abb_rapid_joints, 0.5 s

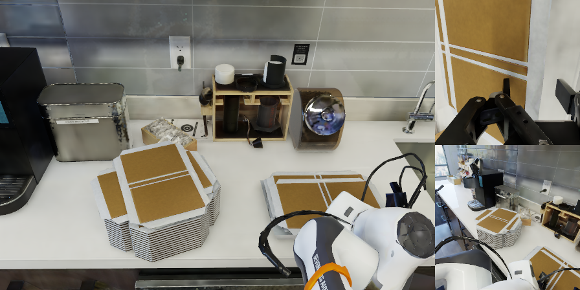R joints -121 68 74 -114 -49 150 -128, 475 -492 72, 64 6 -76, -76 -8 -65, 55. Camera -106 -212 777, 79 1 -62, 3 -100 2
MoveAbsJ [-121.3,67.7,73.9,-114.0,-49.2,149.8,-128.4], vmax, fine, tool0;
g_MoveTo 55.5;

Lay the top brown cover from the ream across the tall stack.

MoveAbsJ [-121.4,67.0,73.8,-114.2,-48.6,149.6,-128.4], vmax, fine, tool0;
g_MoveTo 54.8;
